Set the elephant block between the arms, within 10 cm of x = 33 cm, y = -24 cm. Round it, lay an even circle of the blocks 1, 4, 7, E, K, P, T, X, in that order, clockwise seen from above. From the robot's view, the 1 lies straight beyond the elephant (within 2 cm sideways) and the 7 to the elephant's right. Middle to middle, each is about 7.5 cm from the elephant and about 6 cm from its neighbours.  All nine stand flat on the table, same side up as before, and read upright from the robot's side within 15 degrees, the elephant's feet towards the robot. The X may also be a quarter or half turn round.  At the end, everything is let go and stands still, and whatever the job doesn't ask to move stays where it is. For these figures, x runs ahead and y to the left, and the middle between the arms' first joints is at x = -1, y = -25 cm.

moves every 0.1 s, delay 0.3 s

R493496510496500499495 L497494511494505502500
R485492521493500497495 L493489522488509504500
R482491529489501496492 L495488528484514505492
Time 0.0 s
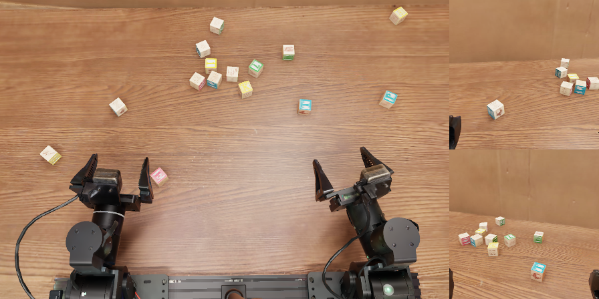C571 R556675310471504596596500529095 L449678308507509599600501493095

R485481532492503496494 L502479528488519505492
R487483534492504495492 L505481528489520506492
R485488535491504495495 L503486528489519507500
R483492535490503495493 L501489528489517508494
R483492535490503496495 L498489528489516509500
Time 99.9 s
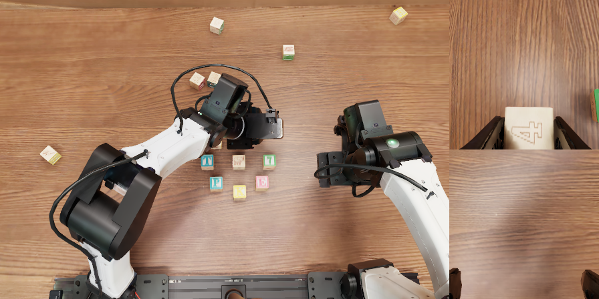C571 R562696305500599515600500502084 L525707334564573524502530404031

L494537493494500504490
L495528494495500503490
L496523495496500503490
L495521495496500503490
L495521495496500503490
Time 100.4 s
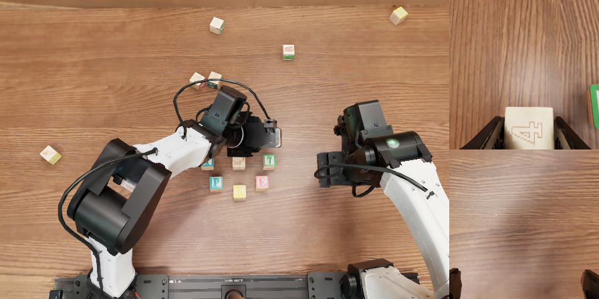C571 R562696305500599515600500502084 L525714333565572524502530405031

L495521495496500503490
L496520496496500503490
L496517496497500503514
L497510498498500502513
L498504500499500501509
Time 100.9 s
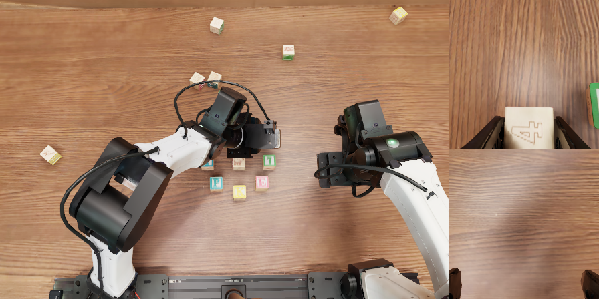C571 R562696305500599515600500502084 L525716332564573524502529404031

L498503500
hold
hold
L502487504502500499500
L505473508504500498500
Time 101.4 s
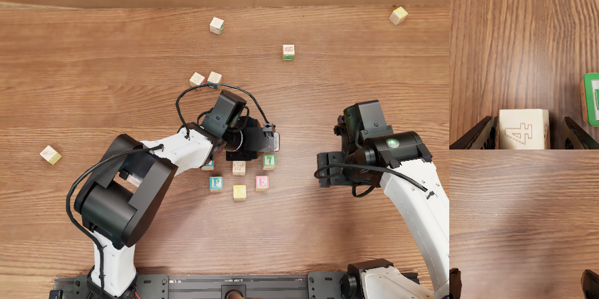C571 R562696305500599515600500502084 L524719331563575522501527404043

L506459511506500497500
L509444517509499494500
L504433519510499493518
L497431517509498494518
L485441513505498495528
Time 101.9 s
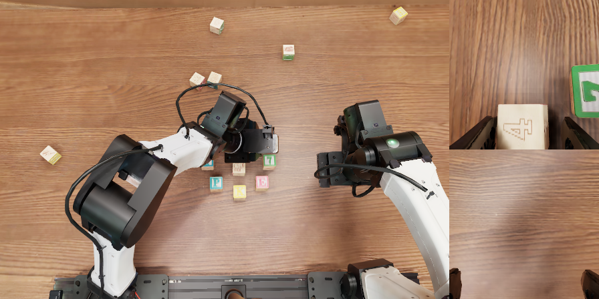C571 R562696305500599515600500502084 L523719330561577519500524403043

L475450515504497495520
L468458515503497495514
L467462513503497496505
L467464510503498496500
L466466509503499496500
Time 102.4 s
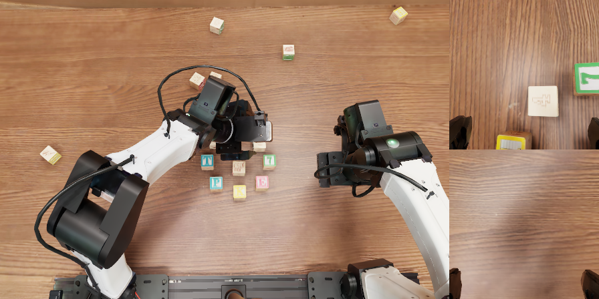C571 R562696305500599515600500502084 L515705332561576520505522403082

L465468509503499496500
L465469509503499496500
L466469510504499496500
L466467511505499496500
L466469511505499496500
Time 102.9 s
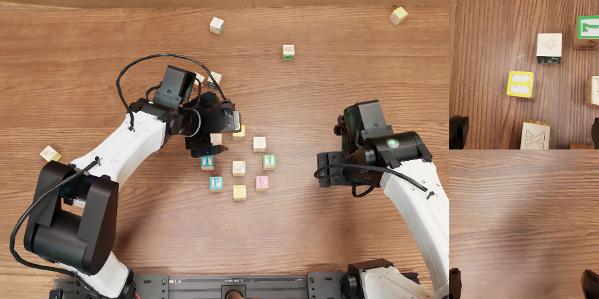C571 R562696305500599515600500502084 L499702332560578518510515402084

L465471510504499496500
L465475509503500497500
L464477509502500497500
L466481509502500497500
L471486509502500497500
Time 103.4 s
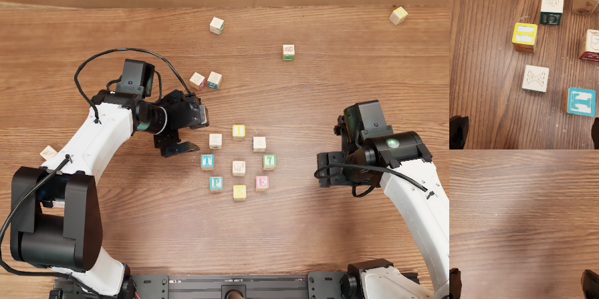C571 R562696305500599515600500502084 L482700331560579514515506401084

L476490508502500498500
L486489508503501498500
L488488509503501498500
L489488508503500498500
L487489509503500498500
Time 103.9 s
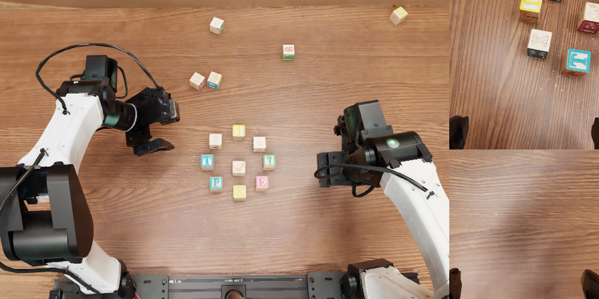C571 R562696305500599515600500502084 L469698331561579511519500402084

L488489508502500498500
L490489509
L491490509503500499500
L491490509503499499500
L491490508503499499500
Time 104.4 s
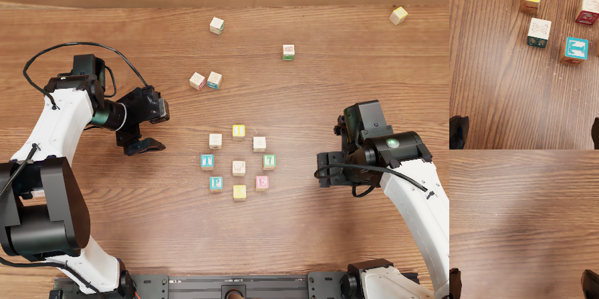C571 R562696305500599515600500502084 L465698331561578509519497402084

L493490508503499499500
L495489509503500499500
L497489509503500499500
L498490509504500499500
L498490508504499499500
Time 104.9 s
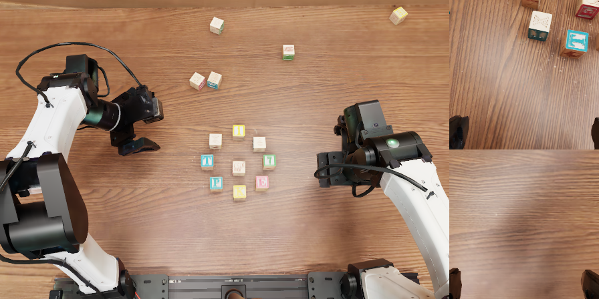C571 R562696305500599515600500502084 L462698331562578508519495402084

L498490508504499499500
L498491507503499499500
L499493505
L500495503
L501498500
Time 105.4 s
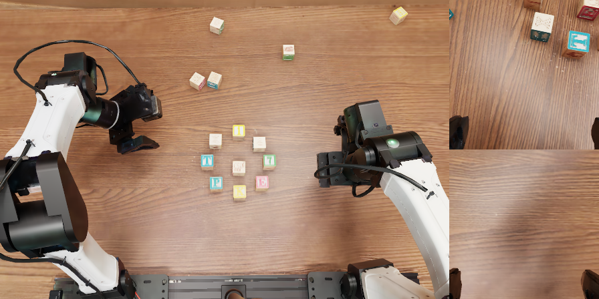C571 R562696305500599515600500502084 L461696332562578510519497402084

hold
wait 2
R487497505501500501496
R473493511502501501500
R462492514502501502492
R459495513501503502494
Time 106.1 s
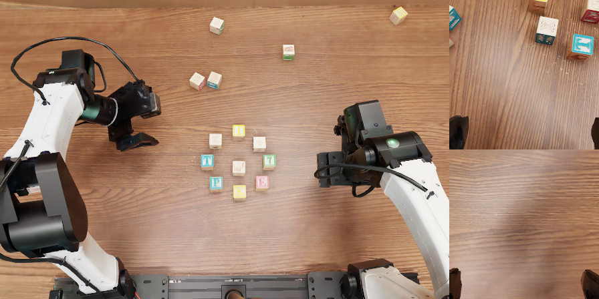C571 R562696305500599515600500501083 L461696333562577511519498402084

R460501510498505501492
R459505509496505500495
R459508508495505500493
R459509507495505499495
R460509506495505499492
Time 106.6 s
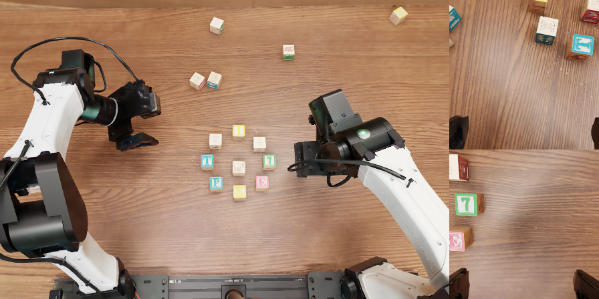C571 R547692310495598517600504504072 L461696333562577511519498402084

R459509507495505499494
R459509507495505499494
R458509507495504499500
R458509506495504500500
R457510505495503500500
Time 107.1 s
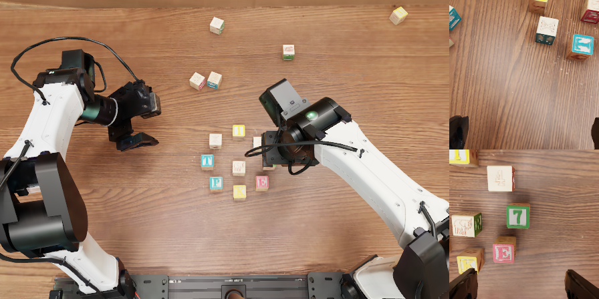C571 R528694314495599511600505501060 L461696333562577511519498402084

R456510504495503500500
R457511503494503500500
R470511500495503500500
R487519494495502498500
R500524489494501496500
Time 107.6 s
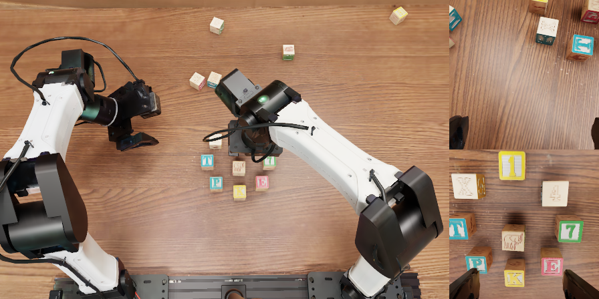C571 R512695319495600508600506499059 L461695333562577511520498402084

R504528486493500494500
R504529486493500494500
R505530486494500494500
R504528486494500495500
R504527486494500495500
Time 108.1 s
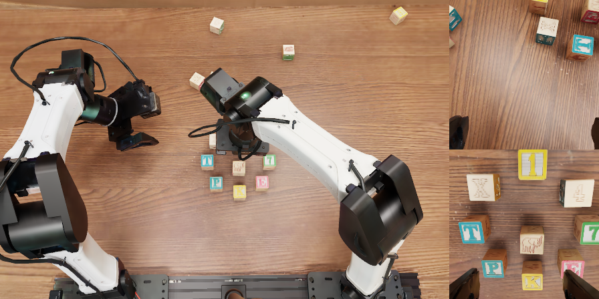C571 R508698319496600503600505496059 L461695333562577511520498402084

R504526487495499495500
R504526487495499495500
R504524487495499495500
R503523488495499496500
R503524489495499496500
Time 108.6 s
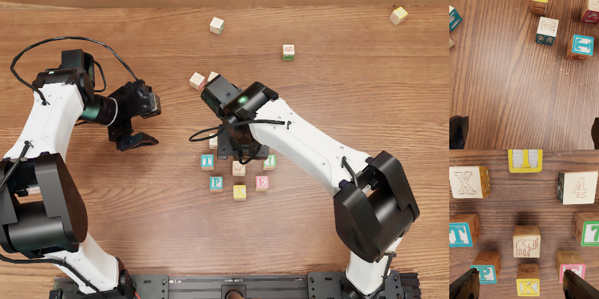C571 R509702317497600502600503496059 L461695333562577511520498402084

R503522489496499496500
R503520488495499496500
R503518489496499496500
R502517489496499496500
R502517489496499496500
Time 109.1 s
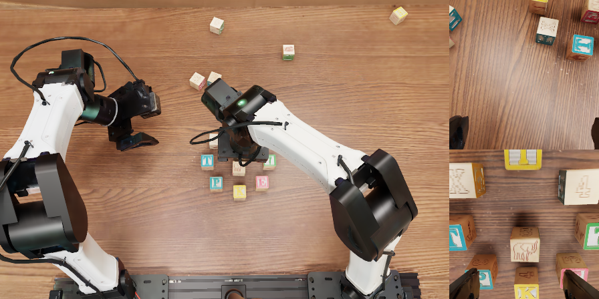C571 R509705317498600501600502496059 L461695333562577511520498402084

R503517489496499496500
R502514491497500497500
R502507496
R500502499
hold
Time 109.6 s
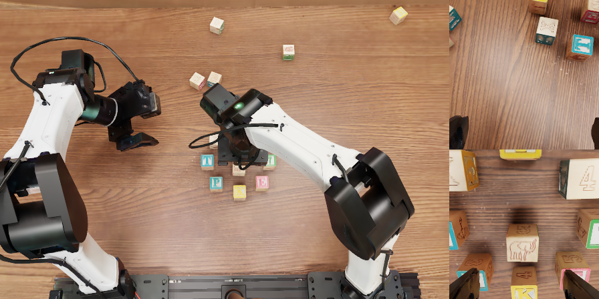C571 R510709315500600498600500497058 L461695333562577511520498402084

hold
R500514501
R499527502
R502532500
R504529498
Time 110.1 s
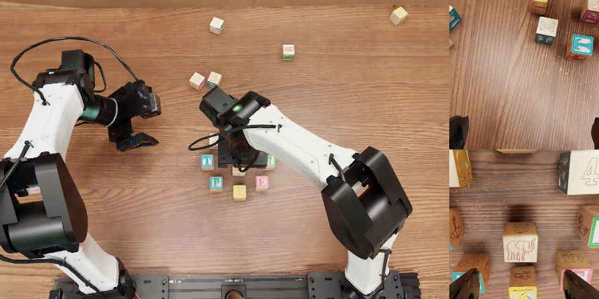C571 R510709315500600498600500496058 L461695333562577511520498402084

R502517499
R502510500
R501505500
R501502500
hold
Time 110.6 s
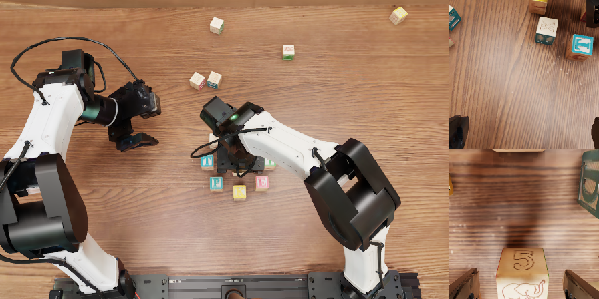C571 R509721315500600497600500496058 L461695333562577511520498402084

hold
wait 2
R501500501500500499460
R501500501500500499460
R501500501500500500481
R501500501500500500489
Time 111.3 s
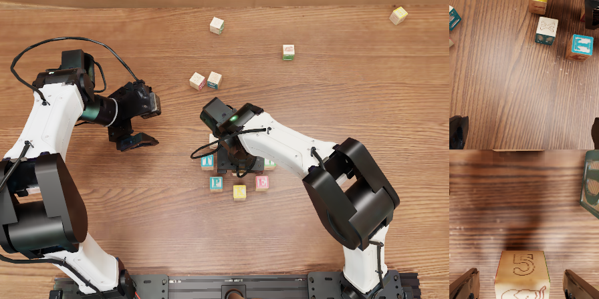C571 R509721315500600497600500496048 L461695333562577511520498402084

R501500501500499500489
R501500501500500500489
R497488505502500502490
R494476508504500503490
R490464512506499505490
R486453516508500507490
R487445516509499508490
R489440513509499508490
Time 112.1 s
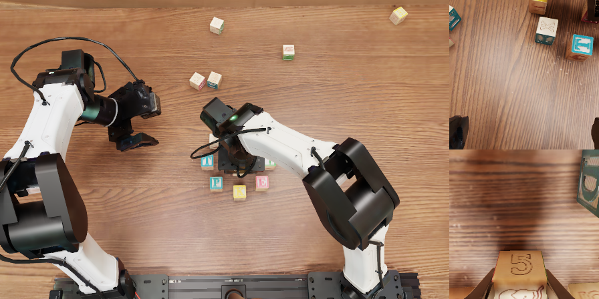C571 R510720314501600496600498496030 L461695333562577511520498402084

R491439513508498507490
R492441513508497507490
R491453520508496507490
R490464526508495506490
R496484518504496503490
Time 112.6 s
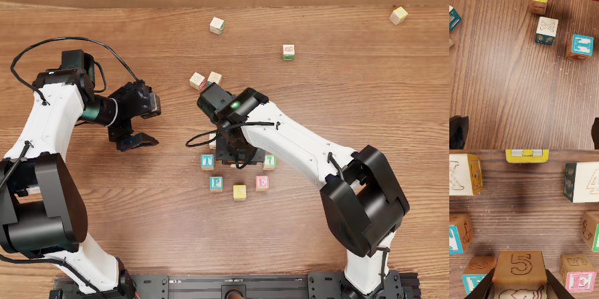C571 R508705317499600499600501497030 L461695333562577511520498402084

R503503509500497500490
R509516500497498497490
R509515497497499497490
R509513498497500498490
R507511500
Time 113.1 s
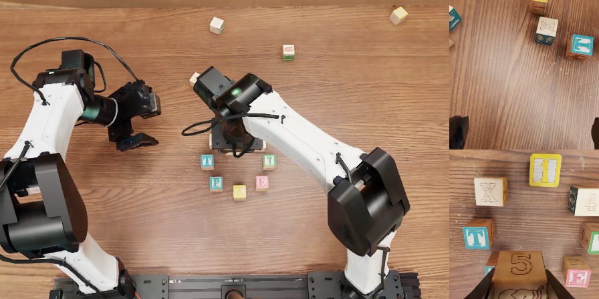C571 R506701320497600502600503501030 L461695333562577511520498402084

R507511500498500499490
R506510500
R506509501498500499490
R506508501
R505508502
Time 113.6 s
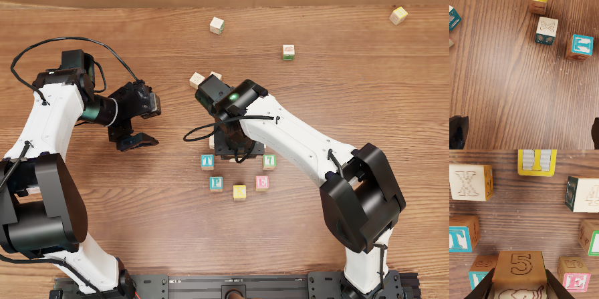C571 R508705318500600499600500501030 L461695333562577511520498402084

R504508502
R504505502
R504503502
R504500503
R504500503
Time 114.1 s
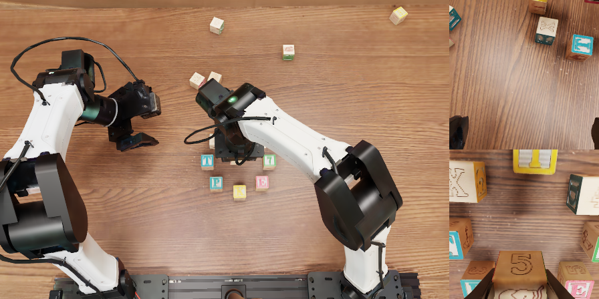C571 R508709318501600497600499501030 L461695333562577511520498402084

R504500503
R504500503
R503500502
hold
hold
hold
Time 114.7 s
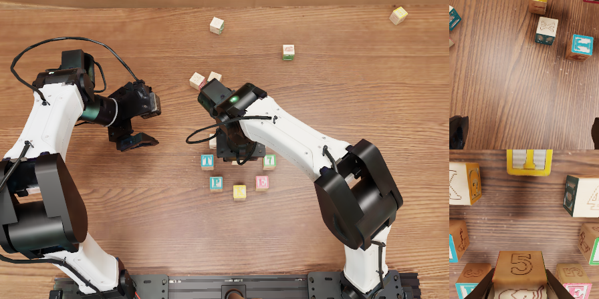C571 R509710318501600497600499501030 L461695333562577511520498402084

hold
R499498500
R499498500
R499498500
R499498500
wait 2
R500512500
R501525499
R503530497
R504529495498500498490
R503523496498500498490
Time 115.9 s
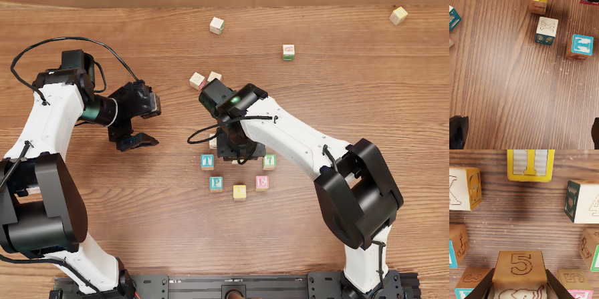C571 R509712319499600499600501501030 L461695333562577511520498402084

R503519496498500497490
R502513497498500498490
R501510498
R501508497
R501508497
